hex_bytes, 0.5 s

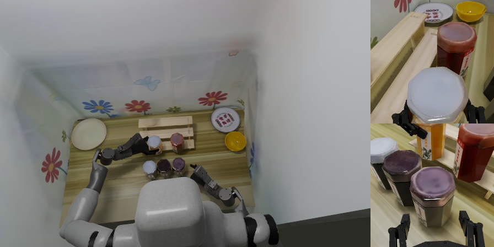R -14 1170 312, -70 42 58, 64 0 77, 72. L -193 1148 458, 80 43 42, 47 -1 -88, 70. Camera 1267, -2 89 45, 100 2 0

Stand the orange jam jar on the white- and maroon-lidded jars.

800800800800800800000BA39F757E5BB80990996C
